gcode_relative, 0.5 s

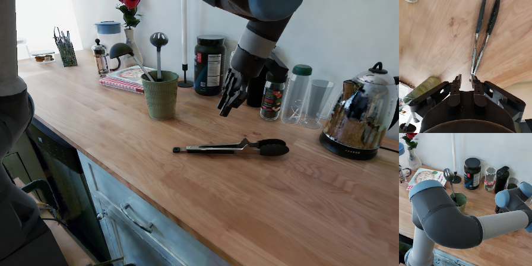R 502 -165 131, -14 32 -94, -70 -70 -14, 26. Camera 26 -457 389, 67 53 -52, 63 -78 2

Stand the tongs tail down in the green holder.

G91 G1 X-0.3 Y-28.1 Z-7.3 A-0.4 B5.0 C-3.1 S85.0
